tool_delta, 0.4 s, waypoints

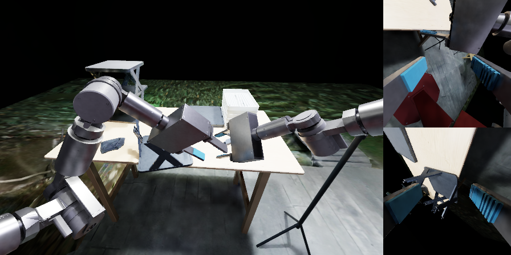R 105 381 464, -51 69 52, 1 61 -79, 74. L 56 301 340, 74 66 14, 66 -66 -34, 74. Base. Camera 545, 0 54 84, 100 0 0

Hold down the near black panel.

R500500500 L500500501500500500500 B520498511
